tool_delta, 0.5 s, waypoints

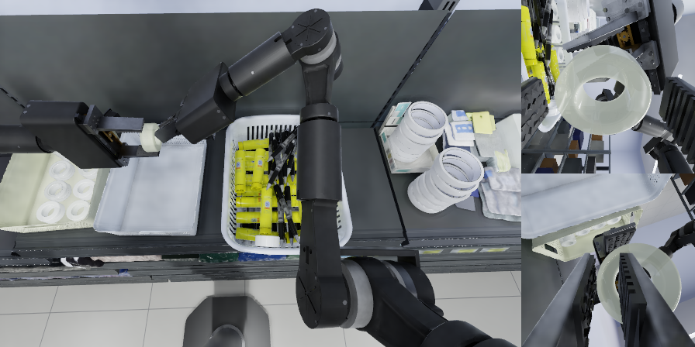R -162 356 260, -83 52 -21, 2 -34 -94, 14. L -193 350 239, 100 0 2, 0 -100 1, 68. Camera 554, 1 89 45, 100 -2 0

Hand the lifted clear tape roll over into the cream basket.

R500501501500501501486 L501499502500500500473
